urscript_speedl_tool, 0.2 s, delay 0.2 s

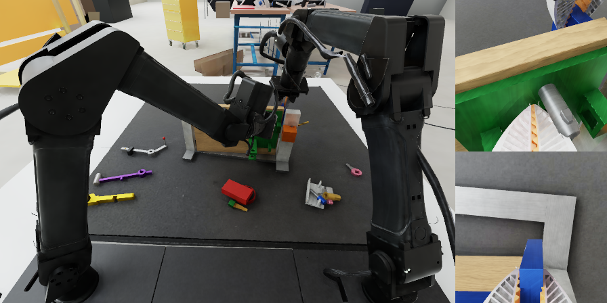R 176 309 590, -2 97 24, 100 4 -8, 12. L 107 321 524, 41 41 82, 89 1 -45, 0. Camera 487, 0 65 76, 100 0 0

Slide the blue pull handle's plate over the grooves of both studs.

speedl(in_tool([0.003, -0.031, -0.001, 0.00, 0.00, 0.00]), a=5) # right
rq_move(227) # right
speedl(in_tool([0.000, 0.000, 0.000, 0.00, 0.00, 0.00]), a=5) # left
rq_move(255) # left
